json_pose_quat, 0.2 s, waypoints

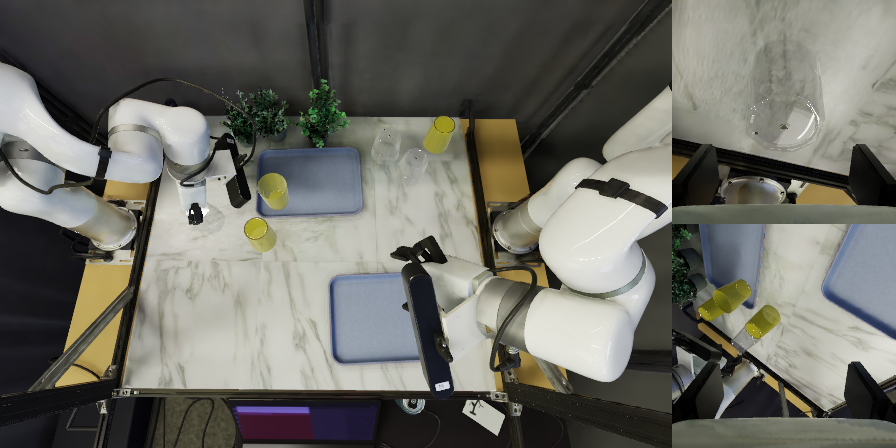R -179 -169 302, 36 53 -77, -80 -26 -55, 89. L 28 295 119, -11 32 -94, -94 -34 0, 89. Camera -282 -56 872, 33 0 -94, 1 -100 0
{"right": {"position": [-0.179, -0.169, 0.302], "rotation": [0.339, -0.793, 0.506, -0.008], "gripper": 0.089}, "left": {"position": [0.028, 0.295, 0.119], "rotation": [0.102, -0.806, 0.565, 0.142], "gripper": 0.089}}

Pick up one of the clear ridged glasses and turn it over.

{"left": {"position": [0.027, 0.297, 0.104], "rotation": [0.105, -0.805, 0.566, 0.145]}}
